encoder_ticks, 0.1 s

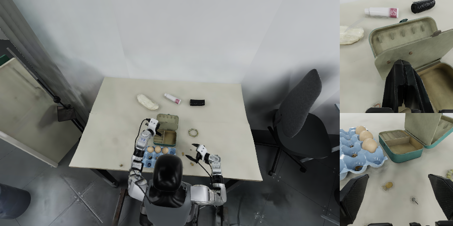R joints -16 -39 0 -3 23 15 62, 290 -119 73, 45 84 -31, 88 -47 0, 82. L joints -55 26 -2 11 -17 51 -16, 445 94 106, 81 -40 -42, -44 -90 1, 0. Camera -145 -5 1119, 56 3 -83, 7 -100 1
1868,1608,2049,2013,2313,2215,2753,82,1424,2341,2020,2174,1851,2632,1861,0

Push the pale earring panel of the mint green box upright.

1868,1608,2049,2013,2313,2215,2753,82,1401,2311,2025,2237,1869,2584,1894,0
